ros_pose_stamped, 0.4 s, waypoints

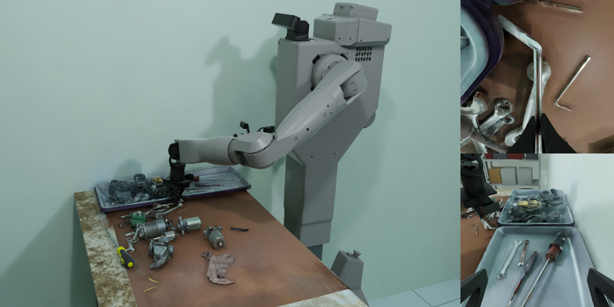R 280 -242 162, 98 2 -21, 2 -100 0, 89. L 593 -42 41, 15 15 -98, -69 72 0, 5. Camera 976 1631 868, -33 -88 -34, -94 35 0
right_pose: {position: {x: 0.2797, y: -0.2417, z: 0.1617}, orientation: {x: -0.779, y: -0.007, z: -0.627, w: 0.005}}
right_gripper: {position: 0.0891}
left_pose: {position: {x: 0.5925, y: -0.0419, z: 0.0406}, orientation: {x: -0.372, y: 0.922, z: 0.041, w: 0.095}}
left_gripper: {position: 0.0054}

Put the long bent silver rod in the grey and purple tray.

right_pose: {position: {x: 0.2797, y: -0.2416, z: 0.1616}, orientation: {x: -0.779, y: -0.007, z: -0.627, w: 0.006}}
left_pose: {position: {x: 0.5723, y: -0.0507, z: 0.0781}, orientation: {x: -0.342, y: 0.935, z: 0.040, w: 0.088}}
left_gripper: {position: 0.0000}
